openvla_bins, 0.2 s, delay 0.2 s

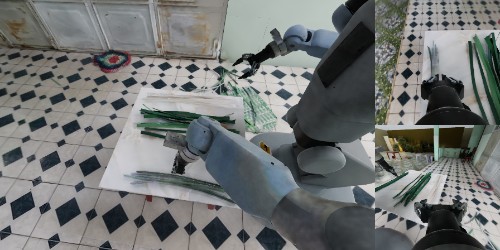R 245 -270 924, -81 43 39, -14 -80 58, 103. L -56 178 704, -34 51 79, 16 -79 59, 14. Camera 722, 0 -60 -80

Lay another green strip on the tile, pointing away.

128 128 128 128 128 128 255 128 133 134 128 128 128 31
